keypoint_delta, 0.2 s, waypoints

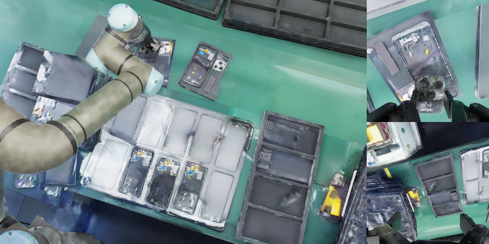R 249 961 -79, 27 88 38, -83 1 56, 88. L -120 1304 640, 15 96 22, -83 0 56, 40. Camera 1383, 0 96 27, 100 0 0

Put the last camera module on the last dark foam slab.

L436494537500500493489500513
